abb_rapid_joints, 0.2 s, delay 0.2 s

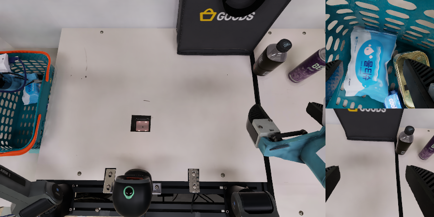R joints 1 41 -68 -1 72 0, 201 -282 467, 76 1 -65, 4 -100 3, 94. L joints 30 125 -78 -12 27 23, 417 520 87, 34 12 -93, 31 -95 -1, 85. Camera 99 -49 827, 28 1 -96, 1 -100 -1
T_ROB_R: MoveAbsJ [0.8,40.5,-67.6,-0.7,72.0,0.1], vmax, fine, tool0;
T_ROB_R: g_MoveTo 94.0;
T_ROB_L: MoveAbsJ [30.2,124.9,-77.8,-11.6,26.9,22.8], vmax, fine, tool0;
T_ROB_L: g_MoveTo 84.5;

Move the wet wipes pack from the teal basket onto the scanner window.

T_ROB_L: MoveAbsJ [32.1,127.8,-77.3,-15.2,24.3,27.6], vmax, fine, tool0;
T_ROB_L: g_MoveTo 74.0;
